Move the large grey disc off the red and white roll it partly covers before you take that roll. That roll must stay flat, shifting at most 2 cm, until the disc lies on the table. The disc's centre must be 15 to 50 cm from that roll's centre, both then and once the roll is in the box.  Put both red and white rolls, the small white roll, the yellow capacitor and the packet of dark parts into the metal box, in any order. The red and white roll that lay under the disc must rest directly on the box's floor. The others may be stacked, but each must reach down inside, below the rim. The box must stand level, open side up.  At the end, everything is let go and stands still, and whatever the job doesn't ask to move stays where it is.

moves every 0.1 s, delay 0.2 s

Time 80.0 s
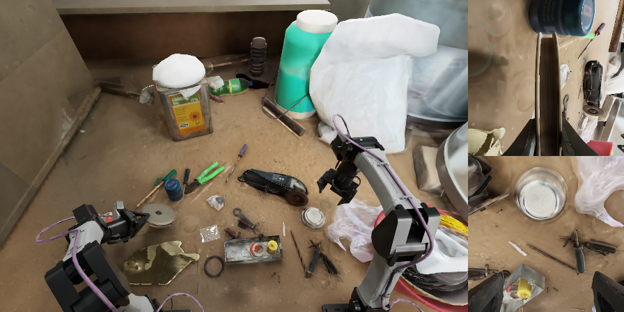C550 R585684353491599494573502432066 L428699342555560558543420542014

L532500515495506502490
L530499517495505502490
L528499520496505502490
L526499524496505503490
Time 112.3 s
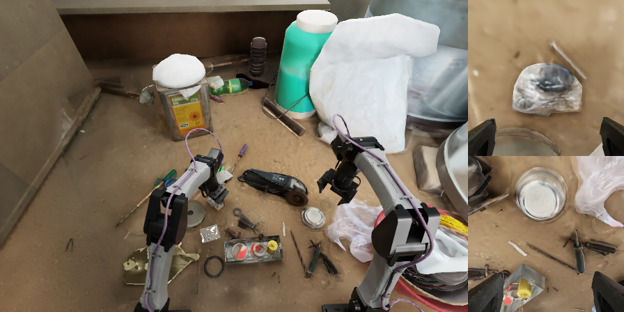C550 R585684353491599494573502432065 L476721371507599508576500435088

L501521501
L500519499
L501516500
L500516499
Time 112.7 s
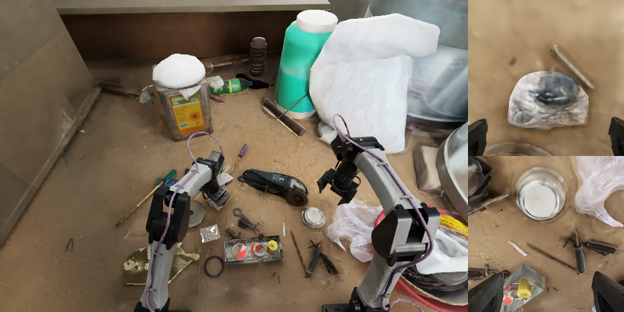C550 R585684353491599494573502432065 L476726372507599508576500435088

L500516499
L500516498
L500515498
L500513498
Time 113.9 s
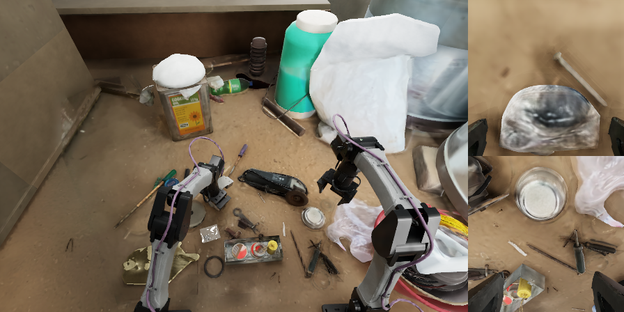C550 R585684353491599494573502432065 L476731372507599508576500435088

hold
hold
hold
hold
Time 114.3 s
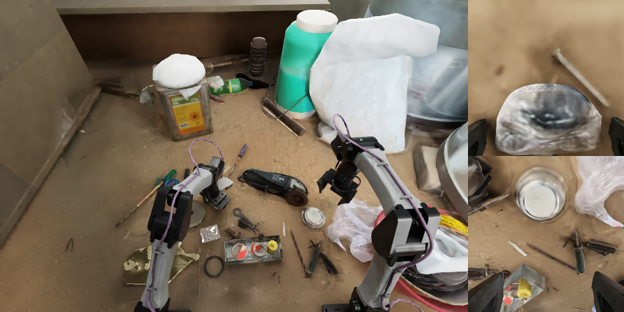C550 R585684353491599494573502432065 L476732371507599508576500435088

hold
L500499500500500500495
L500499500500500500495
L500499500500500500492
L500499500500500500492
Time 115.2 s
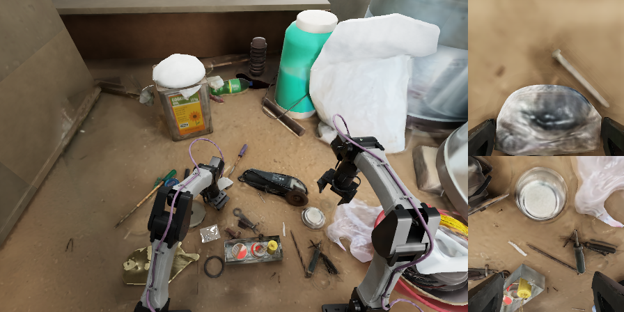C550 R585684353491599494573502432065 L476732371507599508576500435076

L501499501501500500495
L501499501501500500506
hold
hold
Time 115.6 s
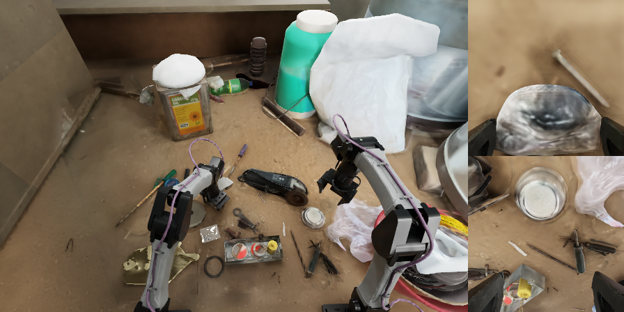C550 R585684353491599494573502432065 L476732371507599508576500435075

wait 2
L498479496
L497459493
L499445485
L503434481
L508441476503495499500
L513456468501490500500
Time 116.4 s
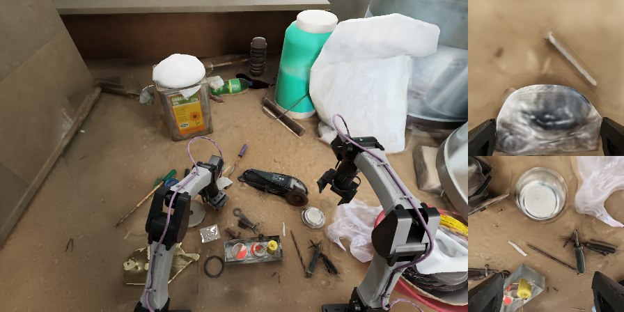C550 R585684353491599494573502432065 L475720368507599508576500435076

L515475461499486501500
L515485459498483501500
L513489462499481501500
L514487467502479500500
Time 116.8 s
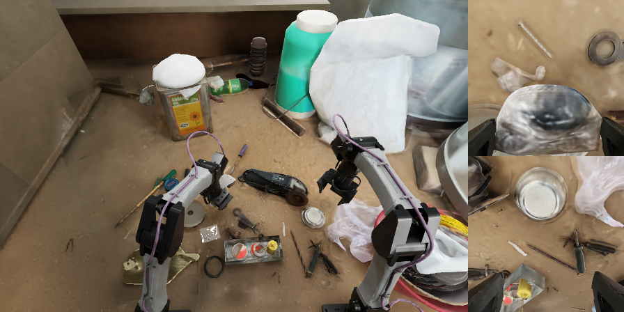C550 R585684353491599494573502432065 L482714355507600507582498442076

L515488470503478500500
L516489472504478500500
L517492473504478500500
L516493472504478500500
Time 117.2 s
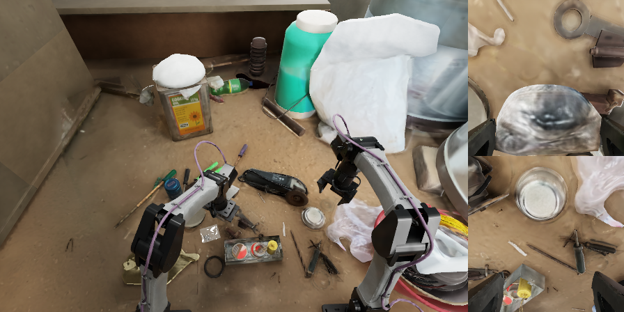C550 R585684353491599494573502432065 L487713344505600506589498455076

L516493472504478500500
L516493472505478500500
L516493473505478500500
L515494473505478500500
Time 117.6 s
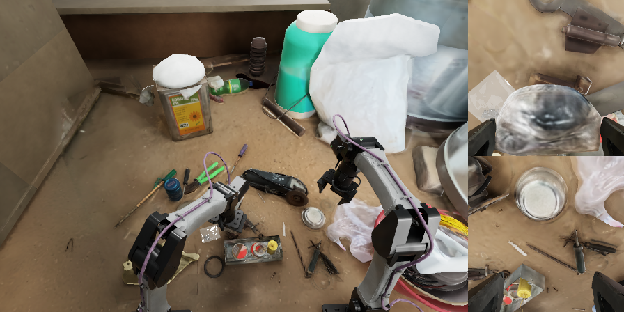C550 R585684353491599494573502432065 L494713333503600507596500471076

L513494475504478500500
L511494479504480500500
L508494483504482500500
L504493491504486500500
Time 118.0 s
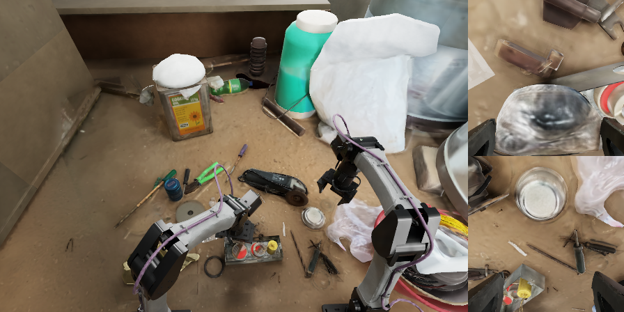C550 R585684353491599494573502432065 L500714322501600508599500487076

L502493493504488500500
L502492495504490500500
L502493493504492500500
L502493493504493500500
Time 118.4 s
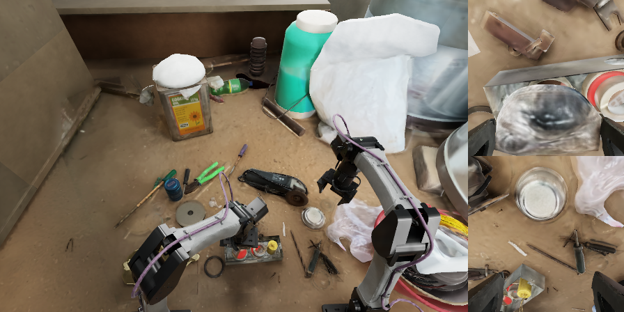C550 R585684353491599494573502432065 L503714318500600508600500498076

L501493494504493500500
L501493495504493501500
L501493495504494501500
L500493497504495501500
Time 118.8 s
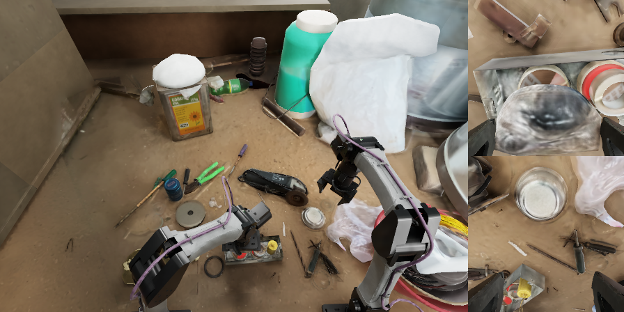C550 R585684353491599494573502432065 L505714315500600509600500503076

L498493499503496501500
L496493501503497501500
L496493502503498501500
L496493502503498501500
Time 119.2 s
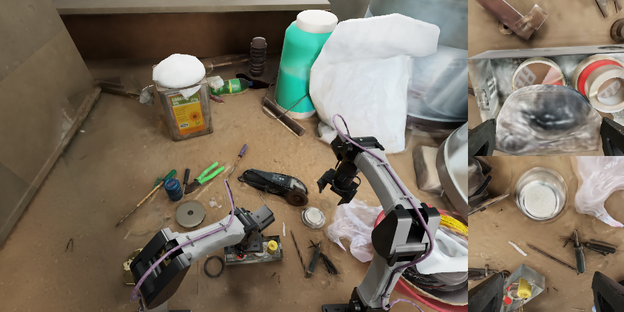C550 R585684353491599494573502432065 L506714314499600509600500506076

L496493502503498501500
L496494501503499501500
L496496500
L497499499
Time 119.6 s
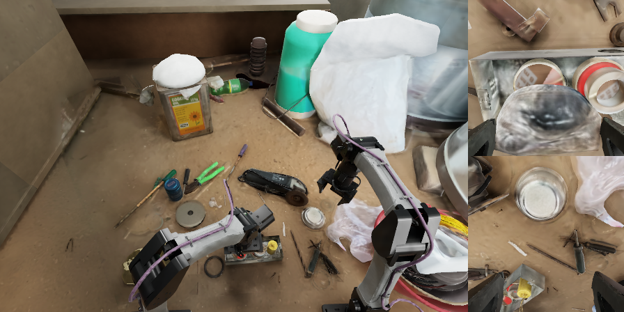C550 R585684353491599494573502432065 L506713315500599511600500507076

L498501499
L499501499
hold
hold
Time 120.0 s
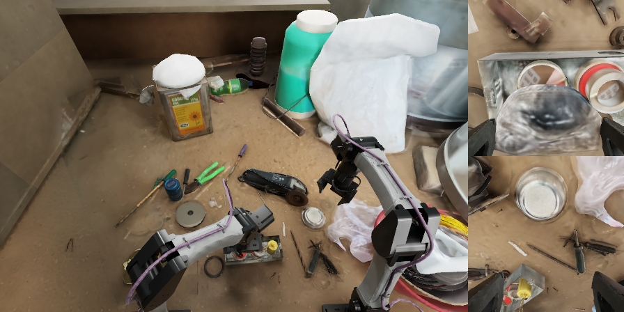C550 R585684353491599494573502432065 L505712315499599512600501508076

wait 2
L500510499
L499519498
L500524499
L503523502
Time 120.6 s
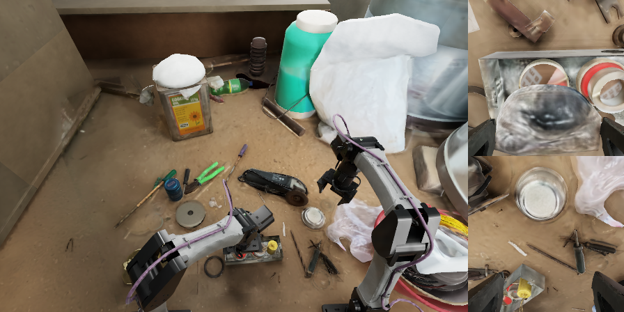C550 R585684353491599494573502432065 L503715313497599511600502507076

L506521505
L506517505
L505516504
L505515503
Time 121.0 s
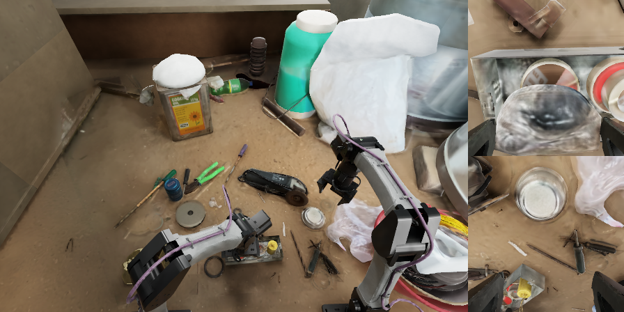C550 R585684353491599494573502432065 L503720313498599512600501507076

L504516503
L503517502
L503517502
L503516502
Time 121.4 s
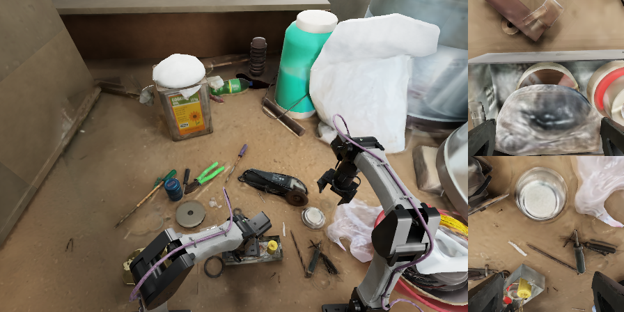C550 R585684353491599494573502432065 L503722313498599512600501507076

L503513502
L503510502
L503508502
L503507502
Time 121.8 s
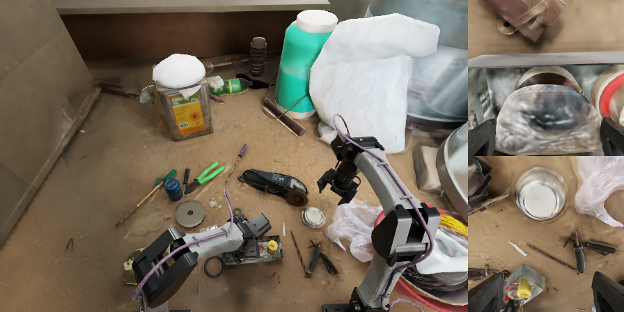C550 R585684353491599494573502432065 L504724314499599512600500507076

L502506501
L501503501
hold
hold
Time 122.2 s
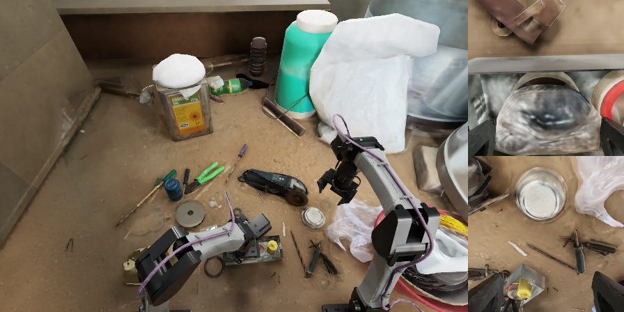C550 R585684353491599494573502432065 L504726314498599512600501507076

L500500500499500500514
L500500500499500500506
hold
hold
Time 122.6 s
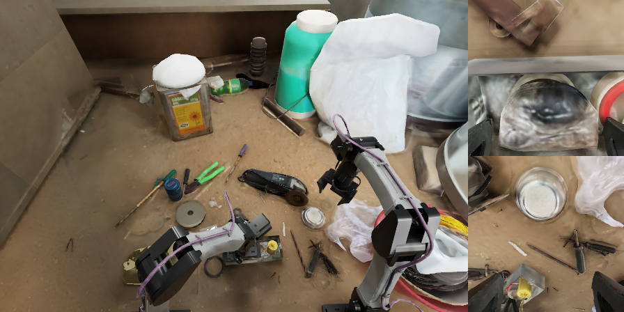C550 R585684353491599494573502432065 L504726314499599512600501507083

hold
hold
hold
hold
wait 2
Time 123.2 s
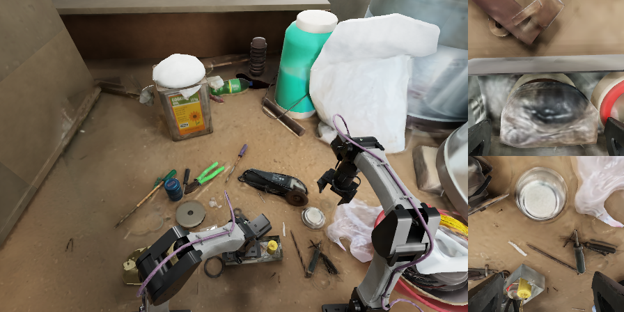C550 R585684353491599494573502432065 L504726314498599512600501507082

hold
hold
hold
hold
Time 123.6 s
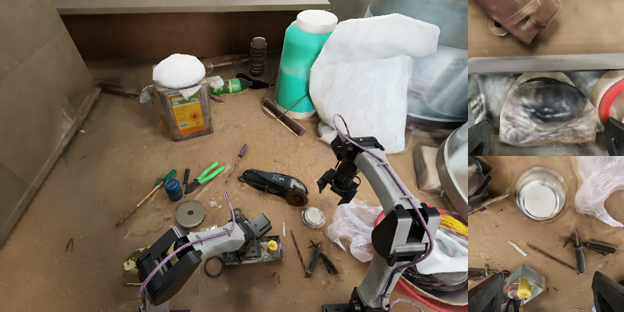C550 R585684353491599494573502432065 L504726314498599511600501507082

L500487500
L501475500
L498464501
L493458502
L483459503
L474462506
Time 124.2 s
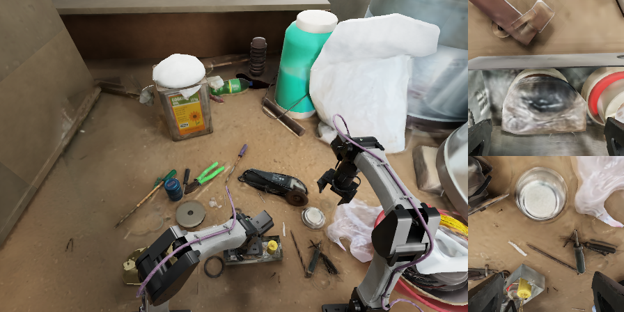C550 R585684353491599494573502432065 L505719314498599511600501507082

L467470509
L466474509
L477482505
L479485504
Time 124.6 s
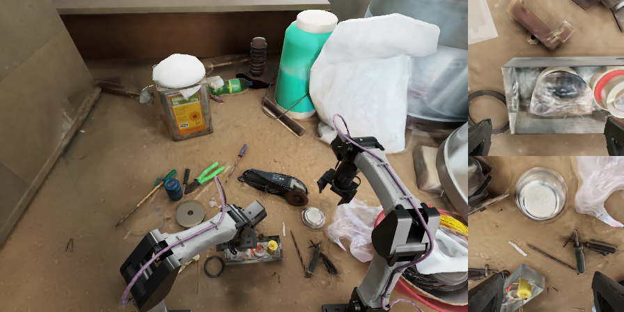C550 R585684353491599494573502432065 L496710318498599511600501509082

L480489503
L478489505
L483491502
L485493500
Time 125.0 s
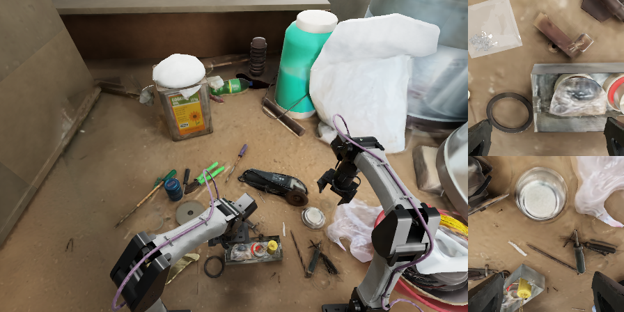C550 R585684353491599494573502432065 L492707320498599511600501509082

L486495499
L485495500
L485494500
L486494499
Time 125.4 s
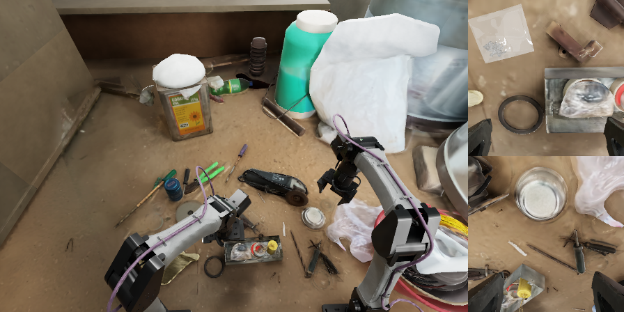C550 R585684353491599494573502432065 L488706322498599511600501508082

L487494499
L488495499
L490496498
L493497497
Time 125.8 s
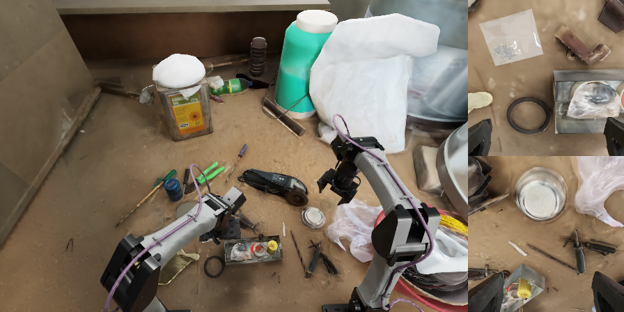C550 R585684353491599494573502432065 L486705322498599511600501508082

L494497497
L495497497
L495497497
L495497497
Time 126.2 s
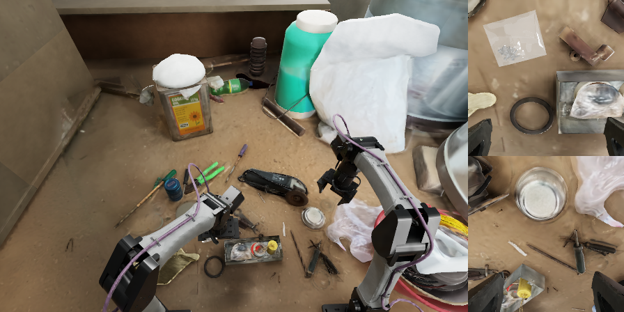C550 R585684353491599494573502432065 L485705322498599510600501507082

L496497498
L498498500
hold
hold
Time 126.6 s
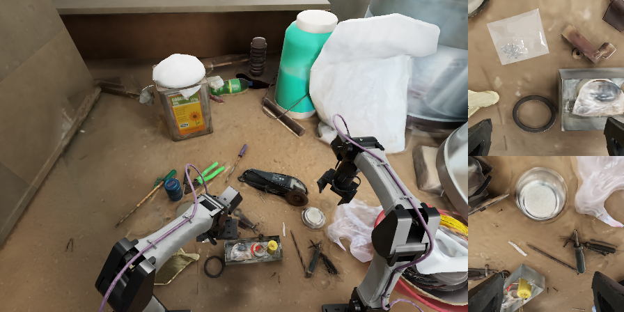C550 R585684353491599494573502432065 L484704322499599511600501507082

hold
hold
hold
hold
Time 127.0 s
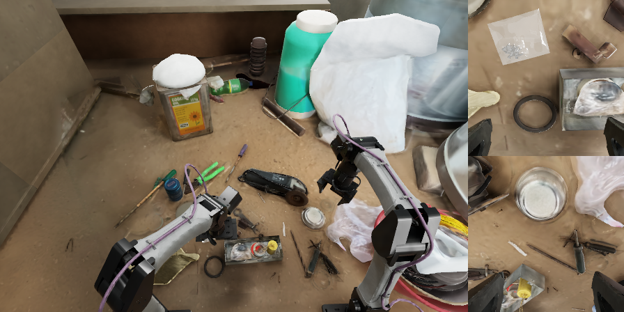C550 R585684353491599494573502432065 L484704322499599511600501507082

hold
hold
hold
hold
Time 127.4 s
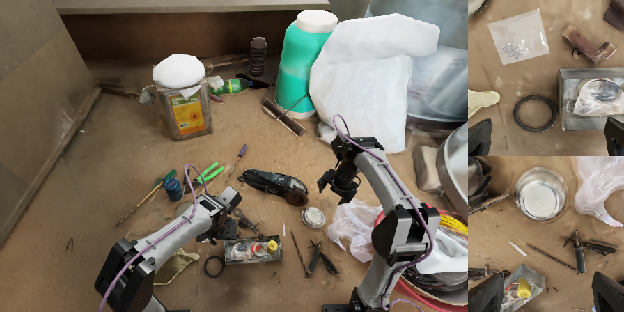C550 R585684353491599494573502432065 L484704322499599511600501507082

hold
hold
hold
hold
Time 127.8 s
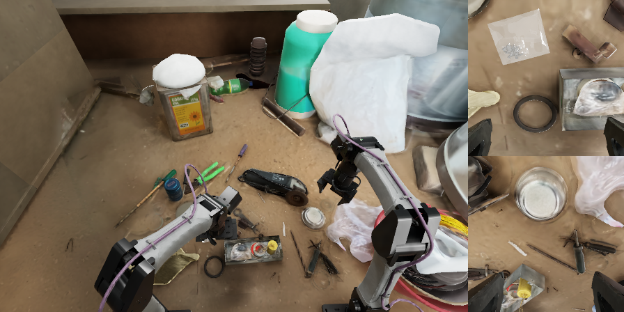C550 R585684353491599494573502432065 L484704322499599511600501507082

done
